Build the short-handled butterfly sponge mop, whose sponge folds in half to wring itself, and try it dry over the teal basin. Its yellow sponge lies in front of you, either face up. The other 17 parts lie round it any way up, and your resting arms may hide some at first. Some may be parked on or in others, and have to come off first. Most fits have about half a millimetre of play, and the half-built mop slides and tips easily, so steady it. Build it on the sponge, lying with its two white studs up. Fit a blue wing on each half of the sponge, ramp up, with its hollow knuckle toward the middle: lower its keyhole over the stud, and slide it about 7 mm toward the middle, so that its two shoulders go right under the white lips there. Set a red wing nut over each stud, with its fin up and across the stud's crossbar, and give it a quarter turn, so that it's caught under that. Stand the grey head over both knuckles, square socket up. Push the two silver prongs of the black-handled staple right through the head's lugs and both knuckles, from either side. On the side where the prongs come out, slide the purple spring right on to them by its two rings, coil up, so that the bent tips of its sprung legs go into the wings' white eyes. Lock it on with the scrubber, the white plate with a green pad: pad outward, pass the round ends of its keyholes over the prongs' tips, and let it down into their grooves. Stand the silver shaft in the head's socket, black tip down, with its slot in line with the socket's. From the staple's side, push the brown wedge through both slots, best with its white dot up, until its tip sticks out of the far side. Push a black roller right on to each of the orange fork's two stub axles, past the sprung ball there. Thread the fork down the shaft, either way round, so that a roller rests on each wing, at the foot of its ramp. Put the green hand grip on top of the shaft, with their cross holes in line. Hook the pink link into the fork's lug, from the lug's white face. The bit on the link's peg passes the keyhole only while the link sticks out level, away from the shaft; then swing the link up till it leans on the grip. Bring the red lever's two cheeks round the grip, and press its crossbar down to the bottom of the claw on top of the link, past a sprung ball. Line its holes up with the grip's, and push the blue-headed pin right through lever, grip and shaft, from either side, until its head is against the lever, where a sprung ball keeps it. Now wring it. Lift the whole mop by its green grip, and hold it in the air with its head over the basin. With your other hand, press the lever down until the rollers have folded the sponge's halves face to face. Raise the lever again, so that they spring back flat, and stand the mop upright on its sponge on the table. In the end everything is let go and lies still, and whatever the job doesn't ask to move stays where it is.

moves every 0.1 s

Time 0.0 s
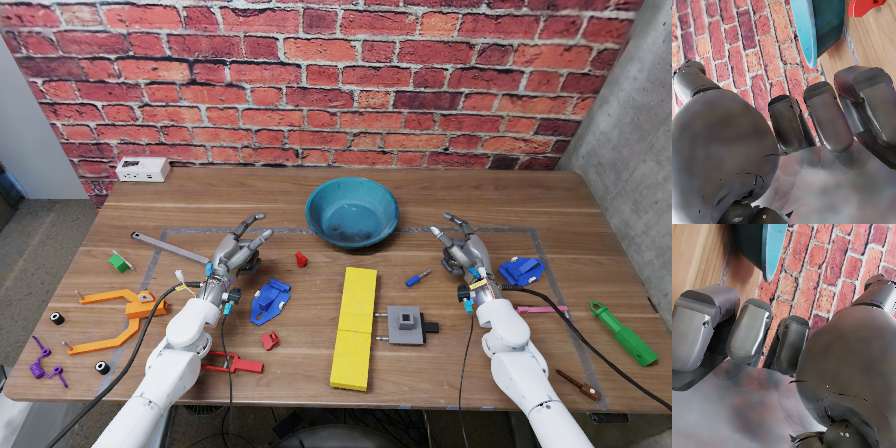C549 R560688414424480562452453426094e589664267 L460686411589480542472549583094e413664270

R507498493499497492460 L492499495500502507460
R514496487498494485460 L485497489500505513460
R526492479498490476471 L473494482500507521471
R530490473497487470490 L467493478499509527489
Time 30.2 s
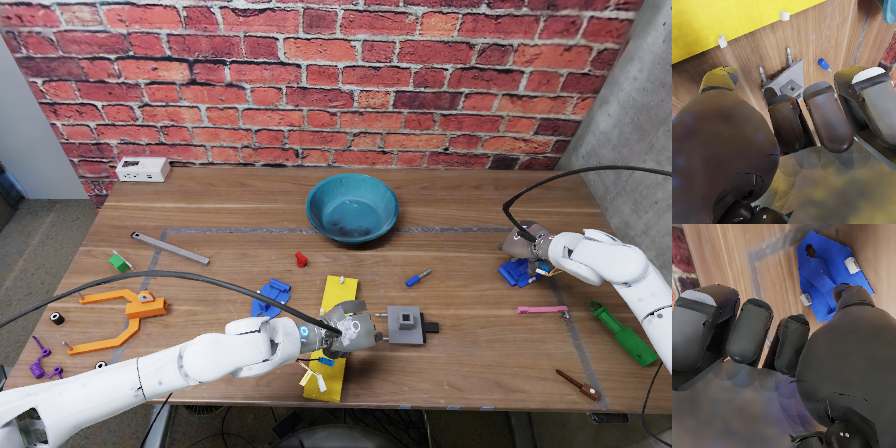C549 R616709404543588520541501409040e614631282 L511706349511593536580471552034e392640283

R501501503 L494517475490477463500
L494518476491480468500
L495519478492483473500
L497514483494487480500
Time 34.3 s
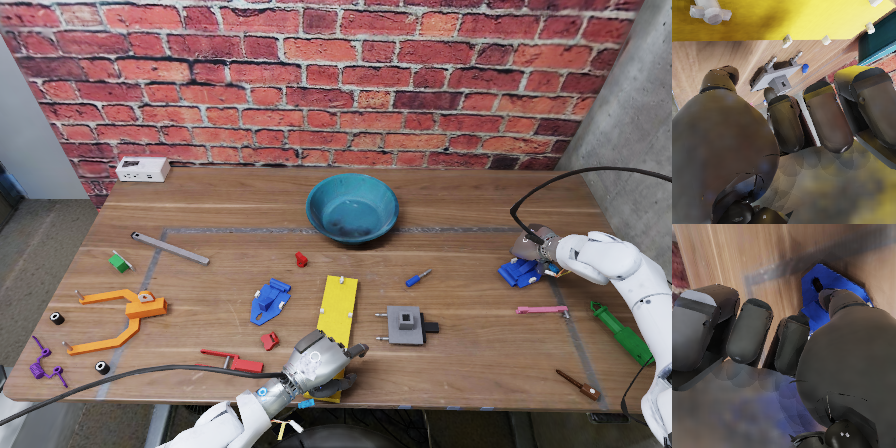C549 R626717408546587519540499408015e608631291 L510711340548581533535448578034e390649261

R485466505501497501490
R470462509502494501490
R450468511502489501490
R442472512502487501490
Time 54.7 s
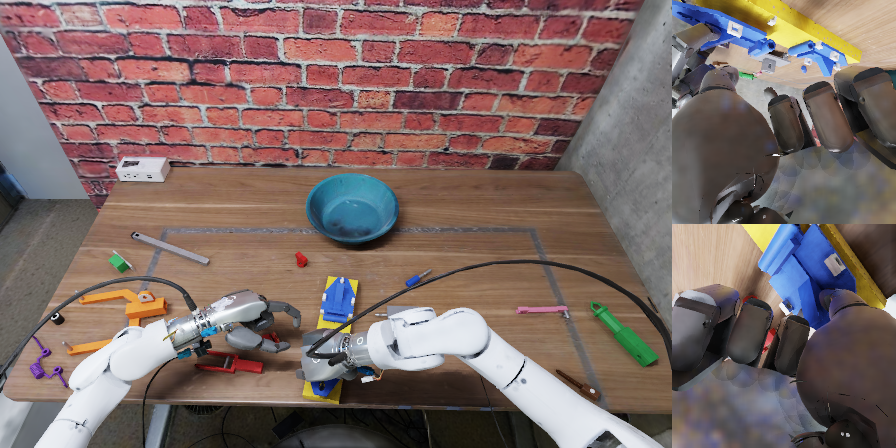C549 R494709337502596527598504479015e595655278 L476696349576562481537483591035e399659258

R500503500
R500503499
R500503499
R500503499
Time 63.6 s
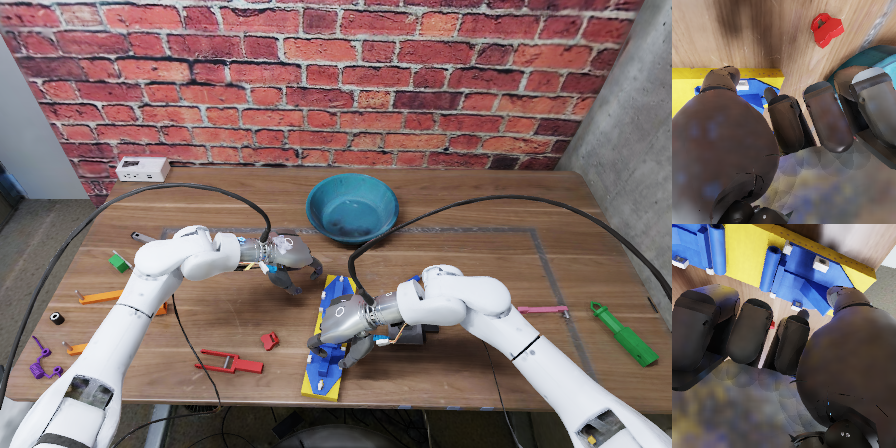C549 R499705342483596478584503445028e595652282 L482706389508600505565491575033e412649294

R513494522471521509500 L512500547512507522500
R512493522470521510500 L513499540510506518500
R513493522470522510500 L509500530508504514500
R512493521470522510500 L507500523506503510500
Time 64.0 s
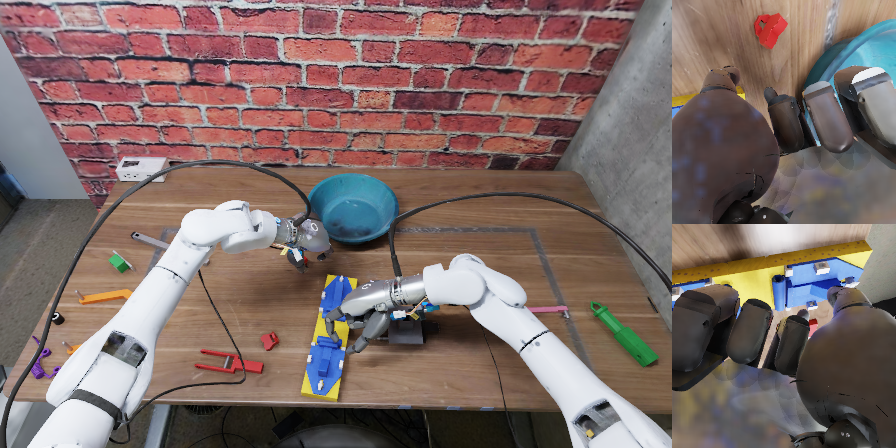C549 R503704348462579452567488427028e594652284 L485708402486598517571498570033e420643305

R510494518474519509500 L504500512503502505500
R509496514478516508500 L502499504
R506495511483512506500
R505496509487509505500
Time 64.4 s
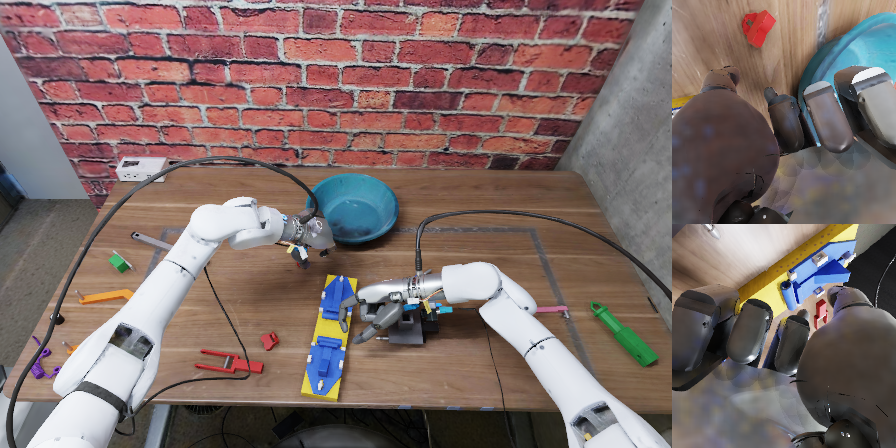C549 R508703354441554440551468420028e593653284 L486707405483596520573499569033e422641308

R501495506494505503500
R500496504
R498495502
R499495503
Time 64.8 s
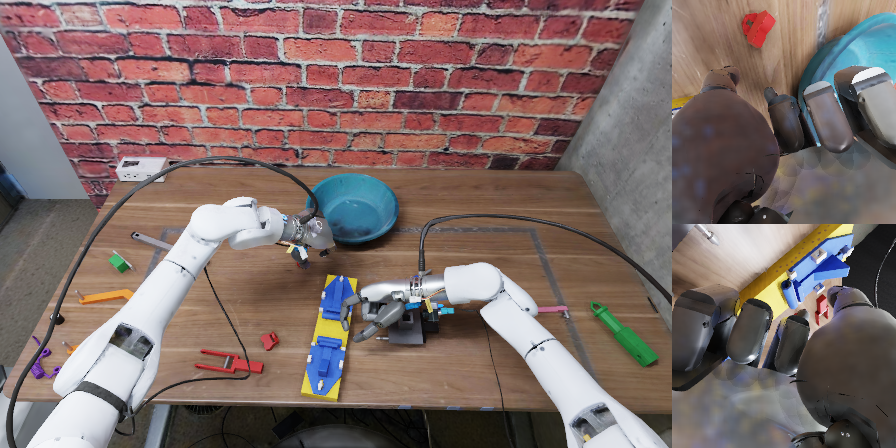C549 R508703354438551440549465420028e592654284 L486707405483596520573499569033e422641308

R499496503
R499496503
R499496503
R499495503
R499495503
R499496502
R499496502
R499496502
R499496502
R499496502
R499497502
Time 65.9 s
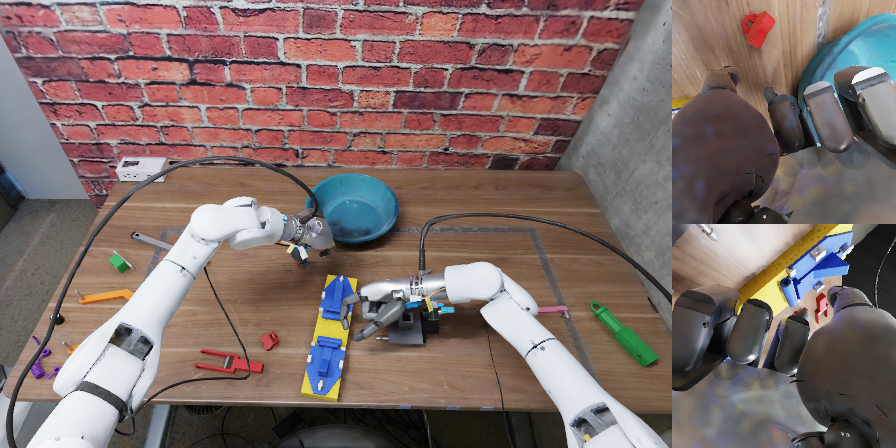C549 R508702355438551440549466420028e592654284 L486707405482596520573499569033e422641308

hold
hold
L495505505
L490511510
L487513511
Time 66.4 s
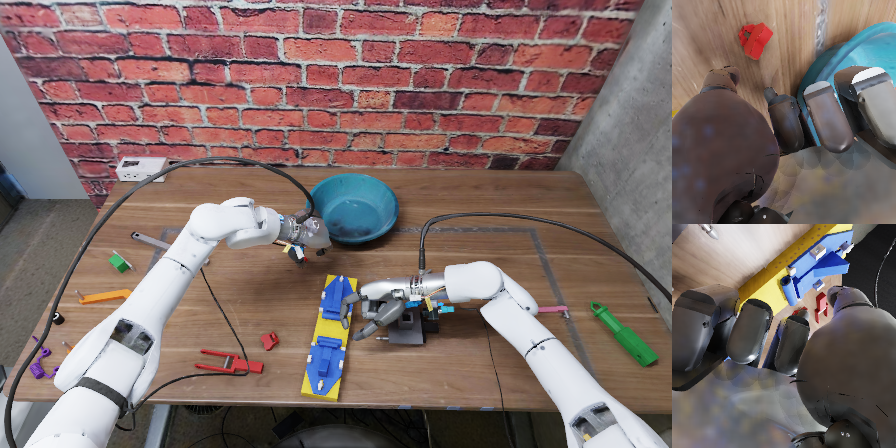C549 R508702355438551440549466420028e592653284 L484710407482596521573499569033e423640309

L489512509499499500500
L492509507
L496509505
L498508503
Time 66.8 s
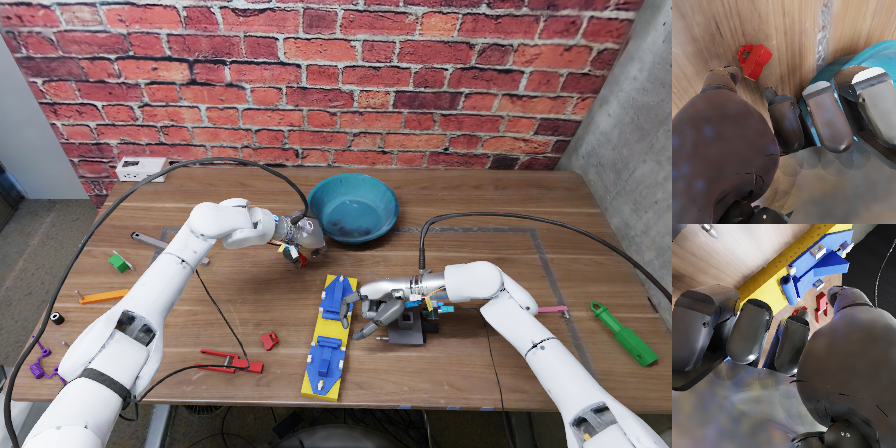C549 R508702355438551440549466420028e592653284 L480714411482596520572499569033e424637311

L499508502
L500506502
L500506502
L500507502
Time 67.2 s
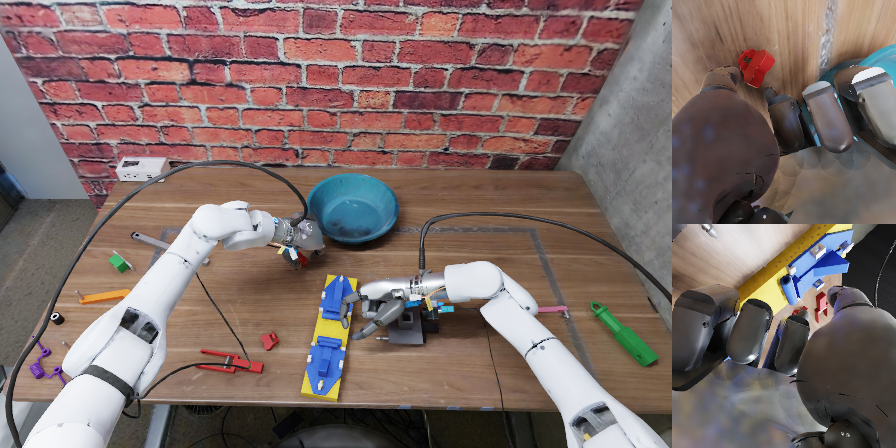C549 R508702355438551440549466420028e592653284 L480717411482596520572499569033e425637312

L500505501
L500503500
L501502501
hold
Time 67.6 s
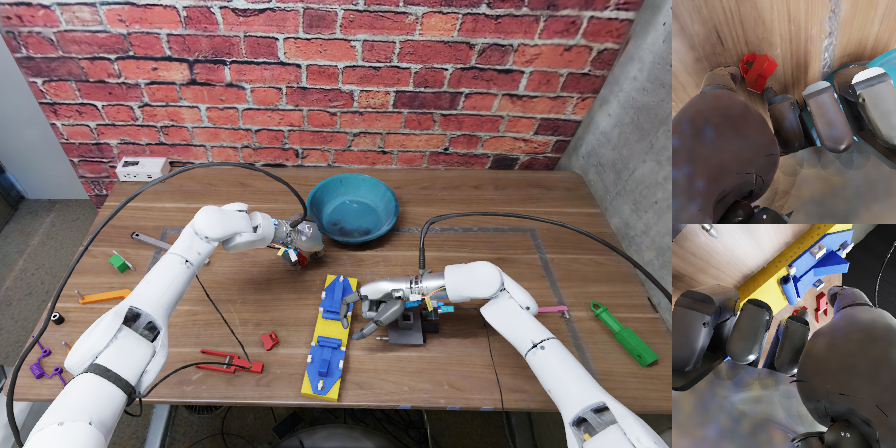C549 R508702355438551440549466420028e592653284 L480718412482596520572500569033e426636312

hold
L501500500500500499468
L501500500500500499468
L500500500500500500493
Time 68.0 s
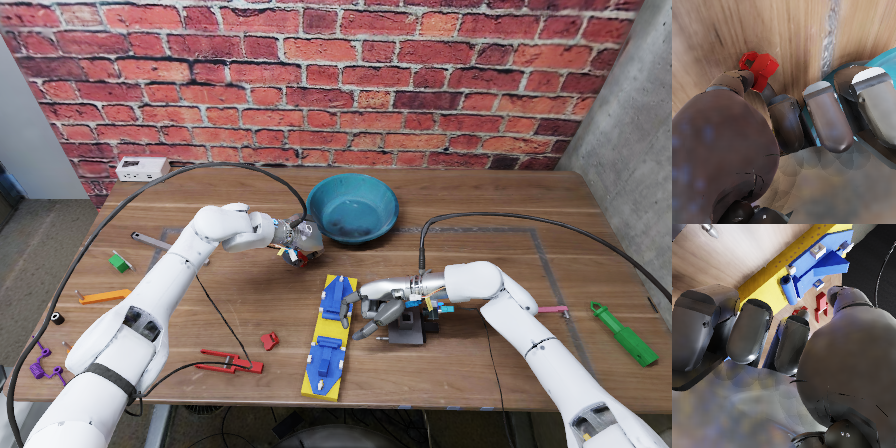C549 R508702355438551440549466420028e592653284 L480718412482596520572499569009e426636312

L500500499500500500493
L500500499500500500493
hold
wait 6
L500486500
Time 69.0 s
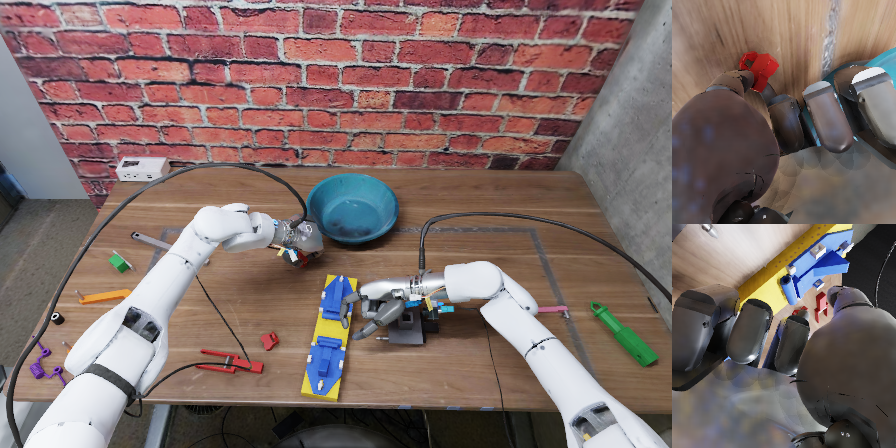C549 R508702355438551440549466420028e592653284 L480718412482596520572499569009e426636312

L500472500
L501466486500499502493
L500468469500497505493
L501478449500496506493
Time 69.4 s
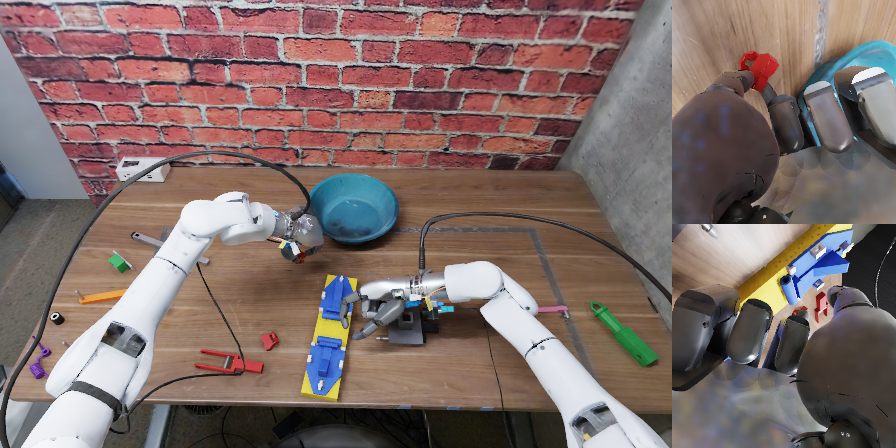C549 R508702355438551440549466420028e592653284 L479705403477596518569504572009e419642305

L501485439501495506493
L501487435502492506493
L501485435504489506493
L503482438507486504493e488528449
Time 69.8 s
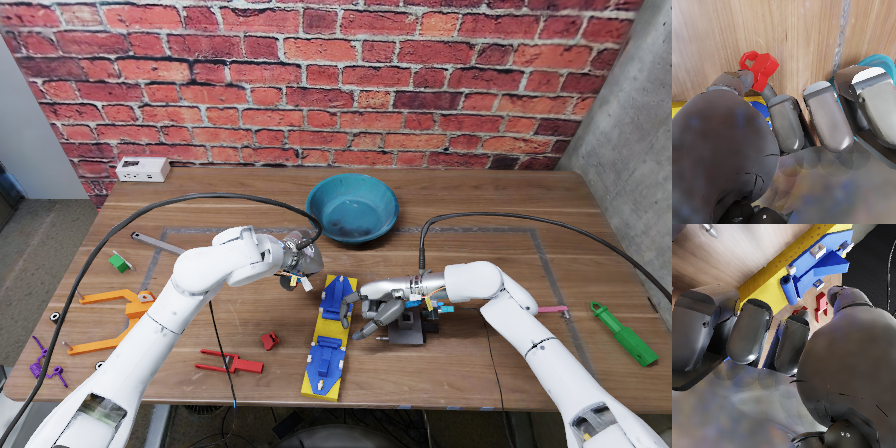C549 R508702355438551440549466420028e592653284 L478699383466592517560507580009e413654289

L504481441508483504493e495525451
L508483441509481502493
L517486441510481500493
L527500438507484495493
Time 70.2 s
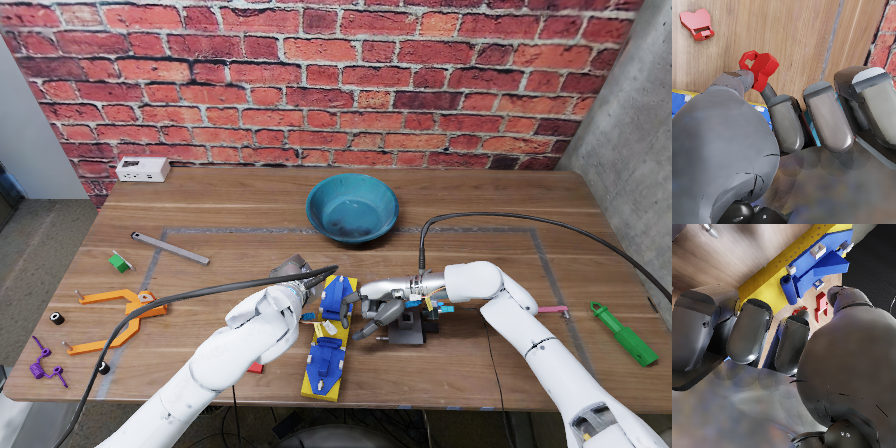C549 R508702355438551440549466420028e592653284 L477690361455587520530493595009e415665268

L536511436505487491493
L536525439500492489493
L539534442495497487493
L529535455494499489493
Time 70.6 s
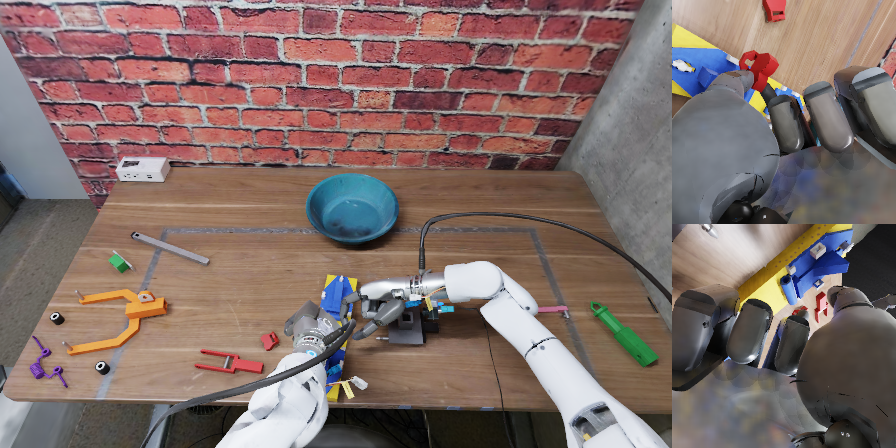C549 R508702355438551440549466420028e592653284 L489698340466593517518489598009e422671248

L524532464494500491493
L515526475495500494493e508501473
L511521482496500496493e507500479
L506513490497499498493
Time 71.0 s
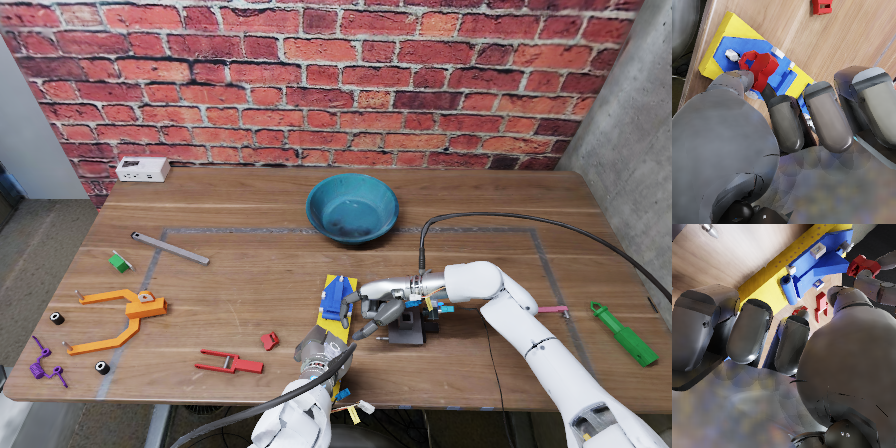C549 R508702355438551440549466420028e592653284 L494704333475596514516491598009e423672238

L503512491497500500493
L502512491497501501493
L502512491497501501493
L502512491497501501493
L502512491496501501493
L502512491496501501493
L502512491497501501493
L501504496498501501493
L500497500500500500493
L501497497498500500493
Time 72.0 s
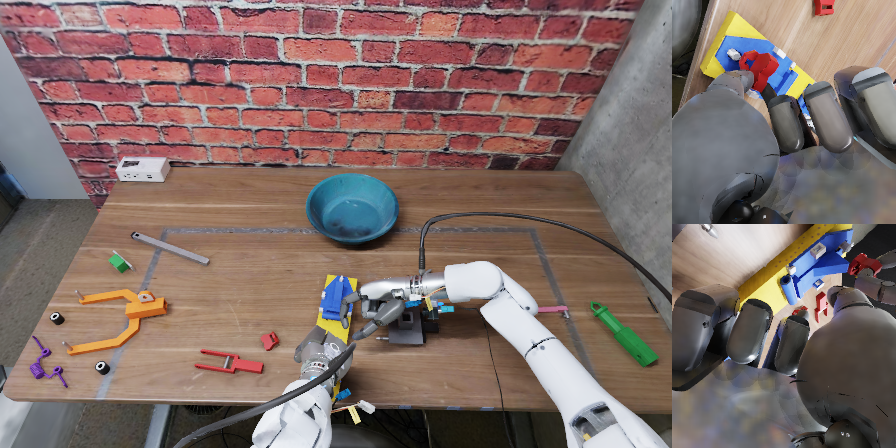C549 R508702355438551440549466420028e592653284 L494704333475596513516491598009e424672238

L501498494497501500493
L502501496
L501503499
L501506498
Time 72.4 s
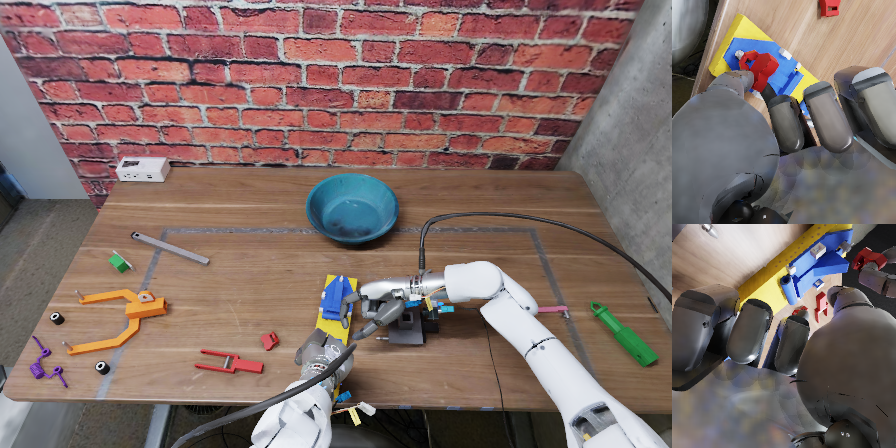C549 R508702355438551440549466420028e592653284 L495705331475596511517493598009e424672237

L500509498
L500509499
L500509499
L500506499
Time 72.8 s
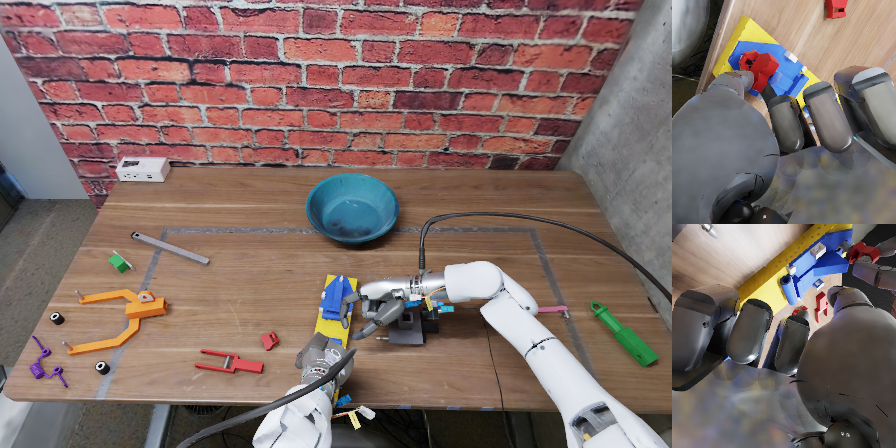C549 R508702355438551440549466420028e592653284 L495707330475596511517493598009e423671236

L500503499
hold
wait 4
L500501501501500499493
L500501501502500497493
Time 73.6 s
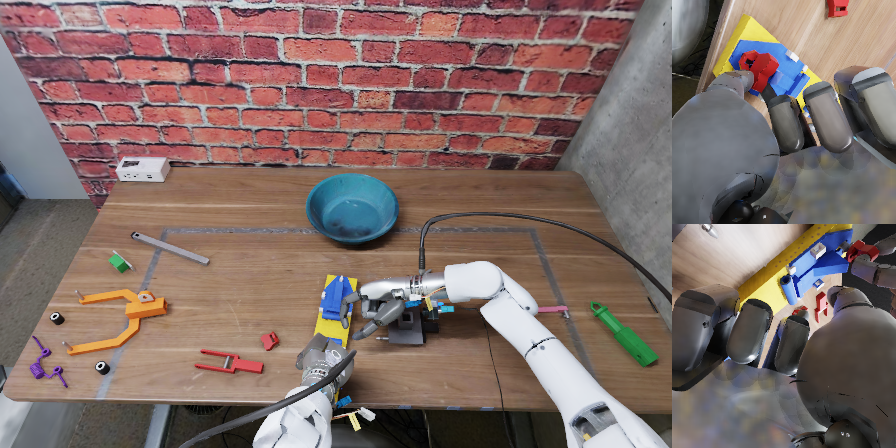C549 R508702355438551440549466420028e592653284 L495708330476596512517492598009e423671236

L499503500
L498503499
hold
L499502500
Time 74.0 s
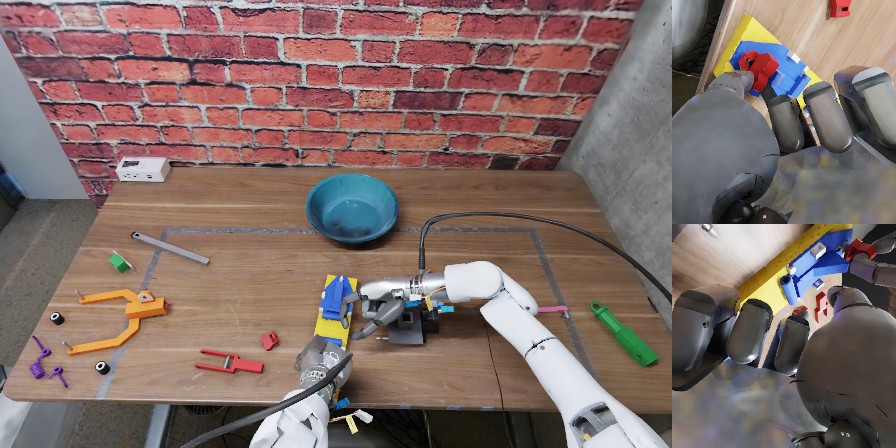C549 R508702355438551440549466420028e592653284 L495709330477597512517491598009e422671234

L499502500
L499502500
L500502500
L500503500
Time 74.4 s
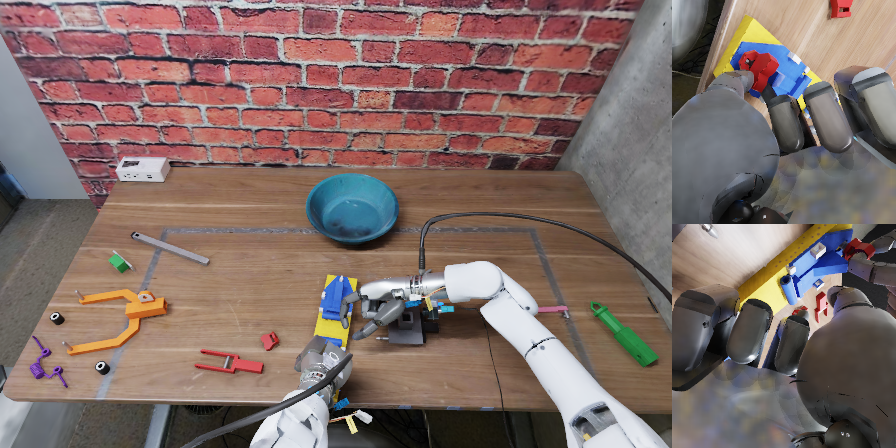C549 R508702355438551440549466420028e592653284 L495709330477597512517491598009e422671234

L500502500
L499502500
L500502500
L500504500
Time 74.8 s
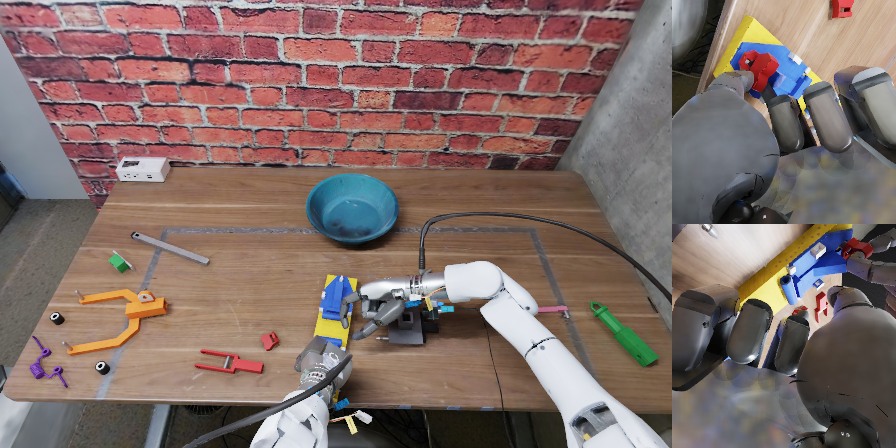C549 R508702355438551440549466420028e592653284 L495710330477597512517491598009e422671234

L500504500
L500504500
L499504500
L499505499
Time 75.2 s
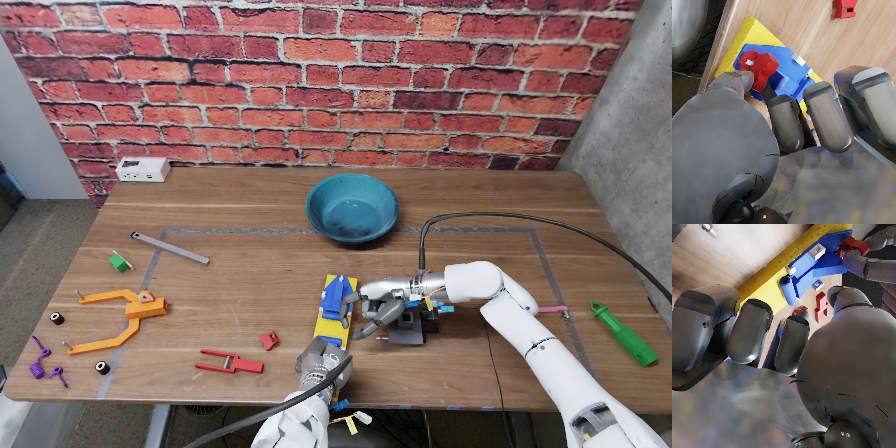C549 R508702355438551440549466420028e592653284 L495711331477597512517491598009e422671234

L500503499
L500503499
L499504499
L499504499
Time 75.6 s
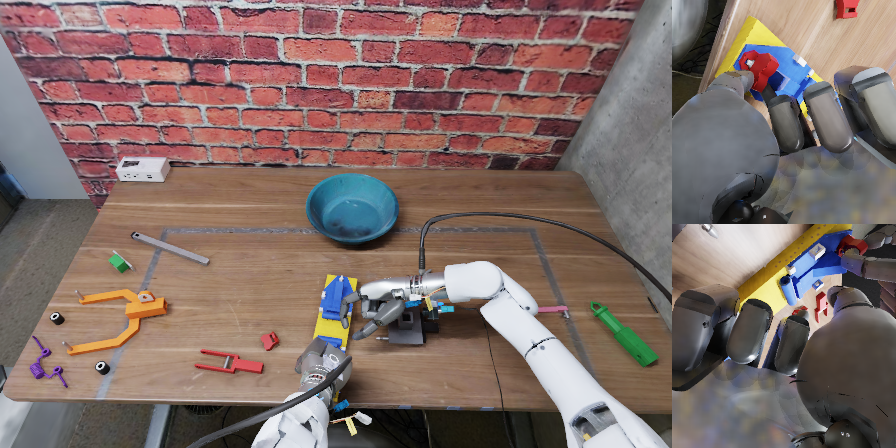C549 R508702355438551440549466420028e592653284 L495712331478597513516491598009e422671234

L499503499
L499503499
L499503499
L499503499
L499503499
L499503499
L499503499
L499503499
L499503499
L499503499
L499502498500513501493
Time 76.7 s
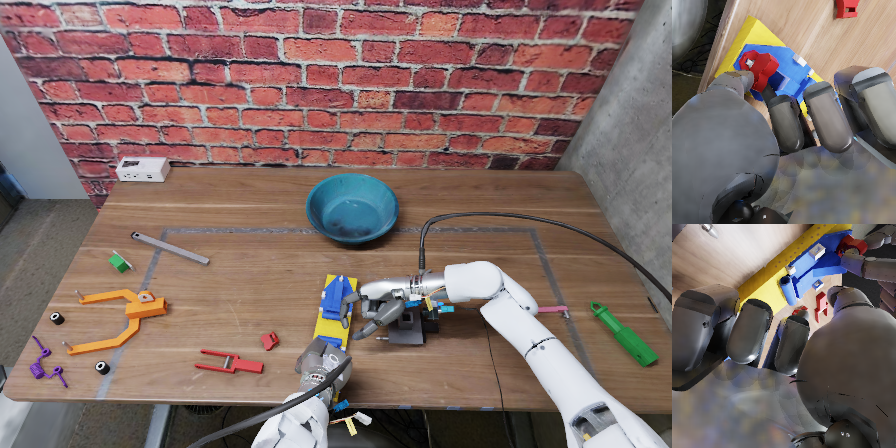C549 R508702355438551440549466420028e592653284 L495712331478597513516491598009e422671234

L498501497500526501493
L492501498501531502493
L489501499501531503493
L488501500501531503493
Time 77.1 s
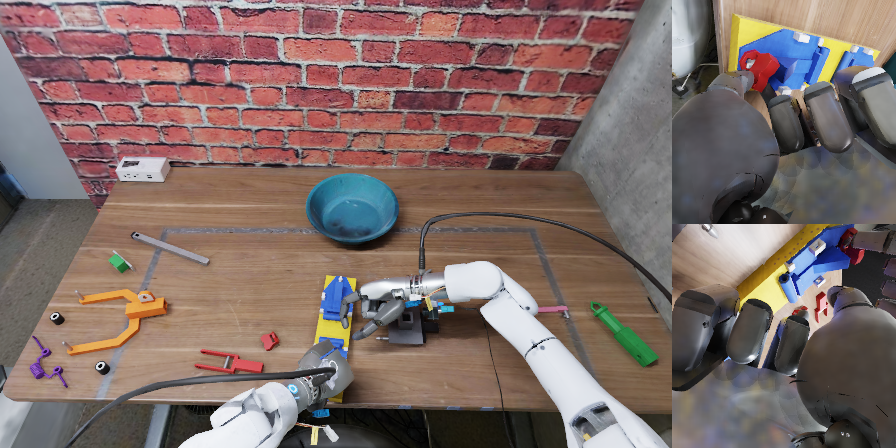C549 R508702355438551440549466420028e592653284 L497712328488597521558490581009e400660244

L488501502502531503493
L486501505502530503493
L486501505502530503493
L487502506502530503493
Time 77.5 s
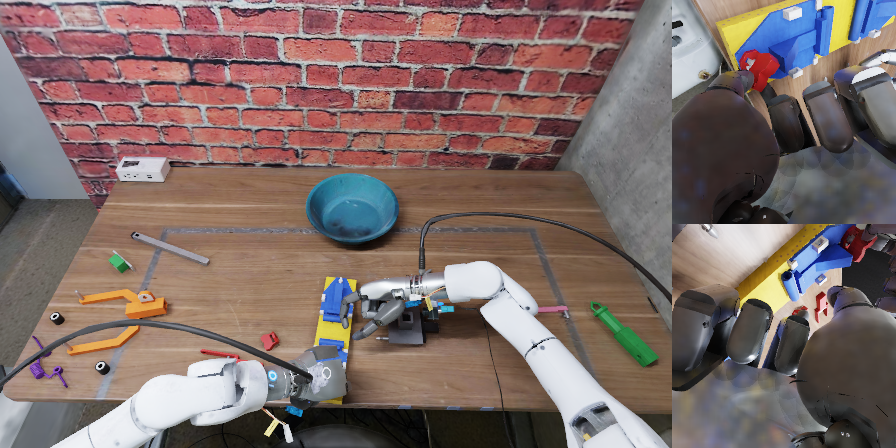C549 R508702355438551440549466420028e592653284 L495712326499597525588489547009e389648259

L487502507501530503493
L488501508501530503493
L488501509501530503493
L490501509501530502493
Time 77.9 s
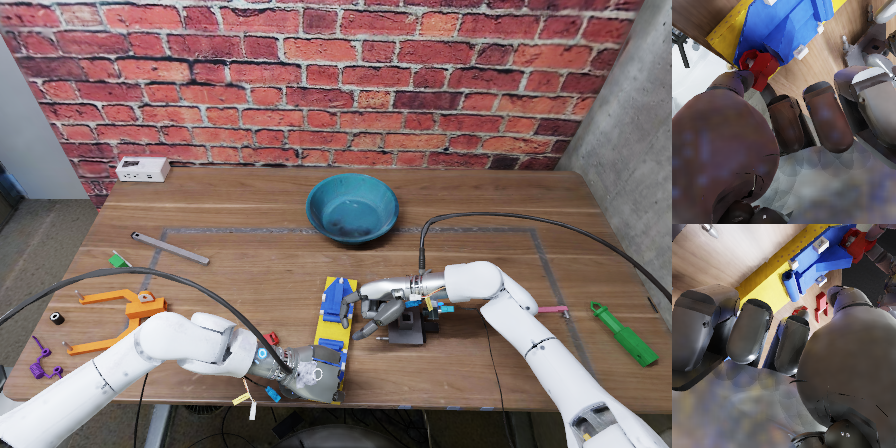C549 R508702355438551440549466420028e592653284 L493712326510597524599489504009e391644275

L491501509501530502493
L493501509501517502493
L495501509501504502493
L497502504
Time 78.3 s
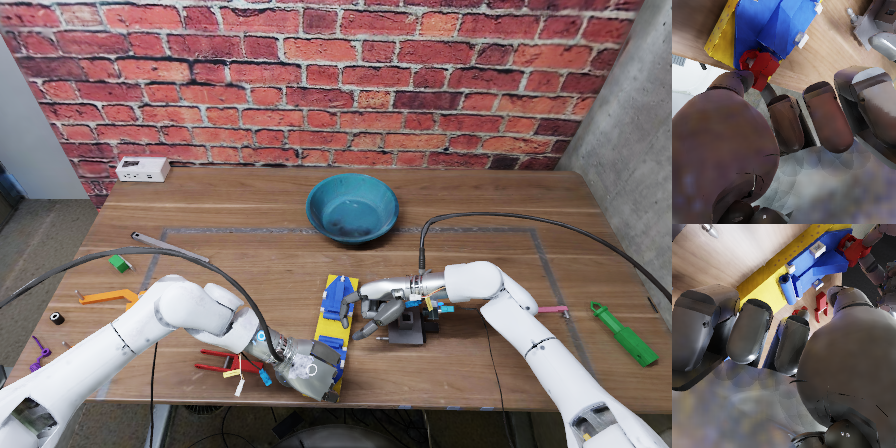C549 R508702355438551440549466420028e592653284 L491712327514596522598490483009e395642285

L497502502
L497502503
L497502503
L497502502
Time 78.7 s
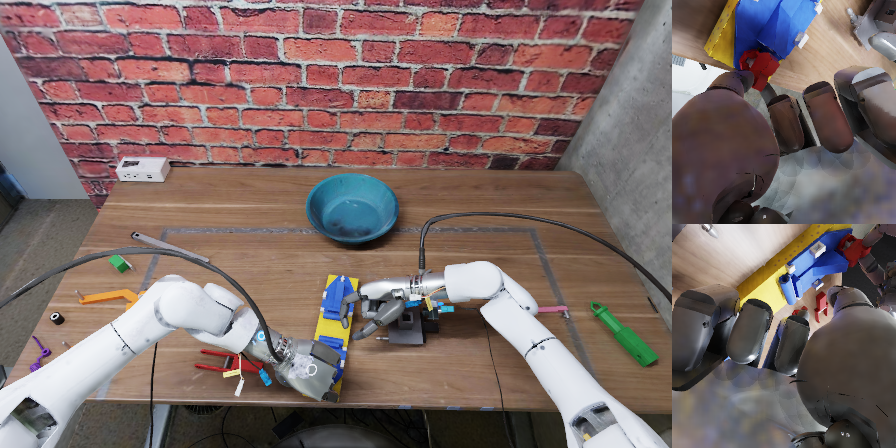C549 R508702355438551440549466420028e592653284 L491712327514596522598490483009e395642285

L497502502
L499501501
L500500500500500500493
L500500500500500500514
L500501500500500500512
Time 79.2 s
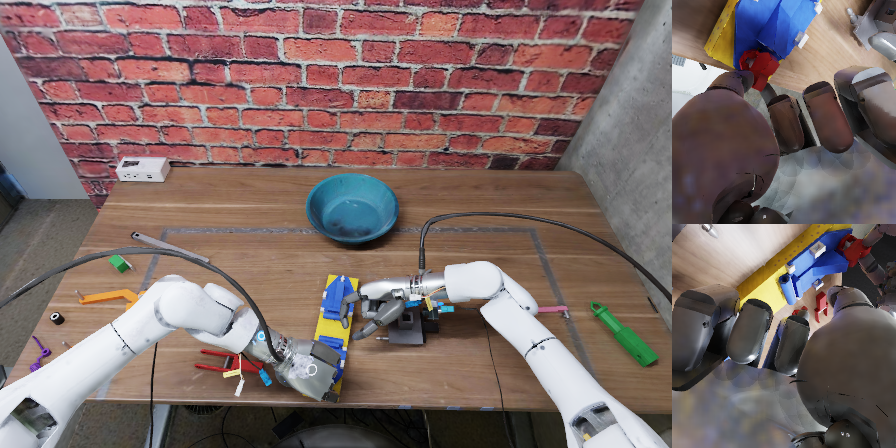C549 R508702355438551440549466420028e592653284 L491712327514596523598490483013e394642285

L500501500500500500508e498496502
Le498496502
hold
L499498502
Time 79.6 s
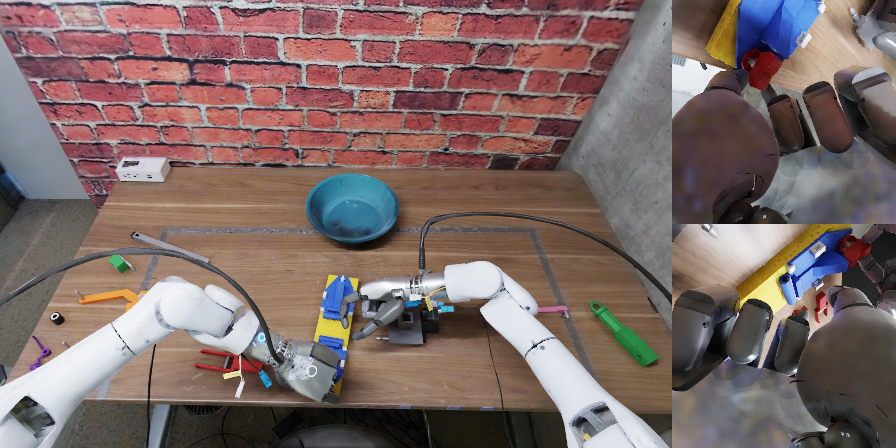C549 R508702355438551440549466420028e592653284 L491713327514596522598490483016e394641285

L500498502
hold
hold
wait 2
R488502501505500498518 L499487497
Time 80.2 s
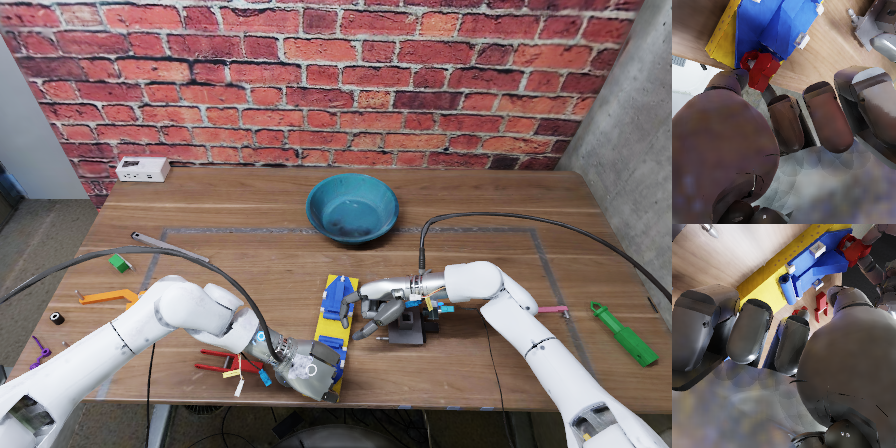C549 R507702356438552441549467419032e592654284 L491712327514597522598490484016e393640285

R475504502510500496518 L497476494
R457505501515498494509 L485469499502494498500
R447507500518498493500 L475468503504487497500e464468469
R440506500520498492500 L462474512504480496500e459459456
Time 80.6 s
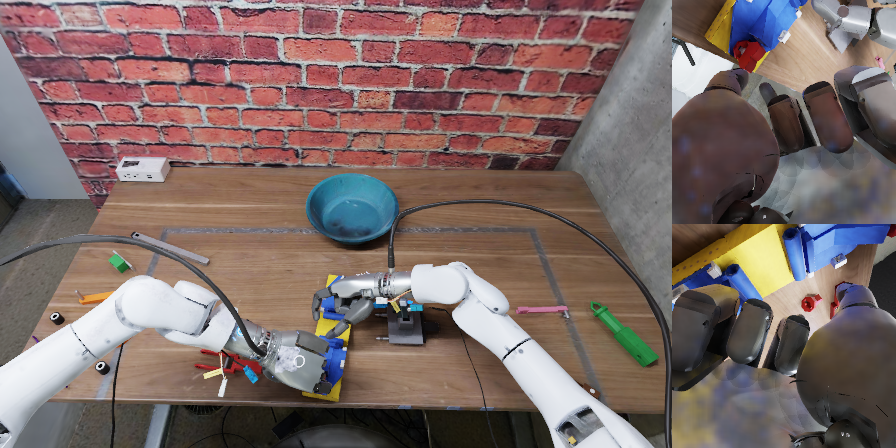C549 R491704359444570455546481413044e588656283 L486699328516595526599484496016e385632278

R440507499521499492500 L456480518504476495500
R446505498518498493500 L451484524502474496500
R453505497515498494500 L450486523501475497500
R465504499512499495500 L452489522500478498500e490464467
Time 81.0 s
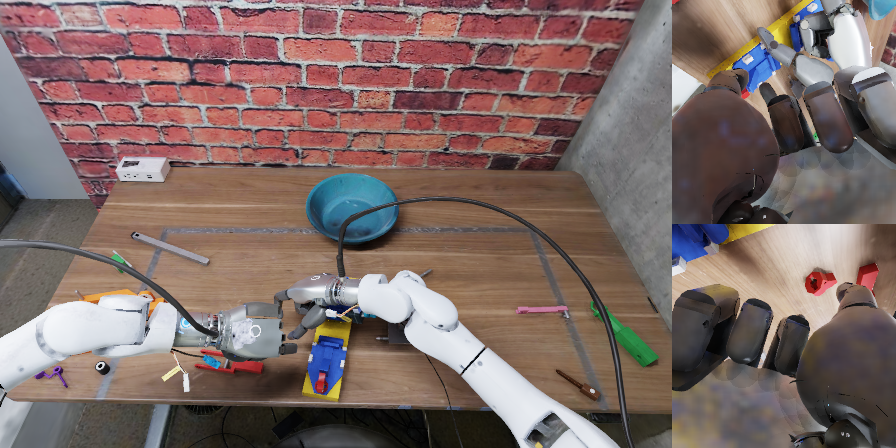C549 R472707361453584474545498411044e581660284 L469689340513593535593476529016e374614262

R472502499509499497500 L457493517499481499500
R486502499505499498500 L452492519497478497500
R495501498 L441488527497473497500e502533455
L432486529496469497500e505543454
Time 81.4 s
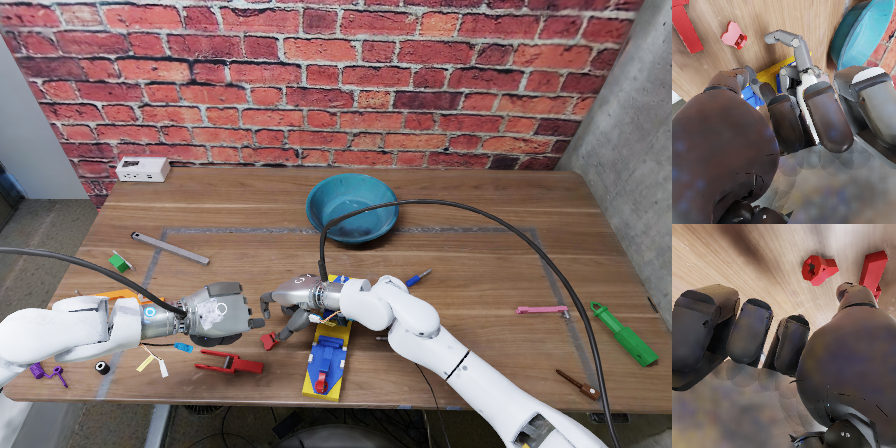C549 R466707361455587479546502411044e577661284 L452686349505594535580476555016e373616251

L435485528496471495500
L442486524496475496500
L440489522495475498500e505515484
L441490519494474497500e504513487
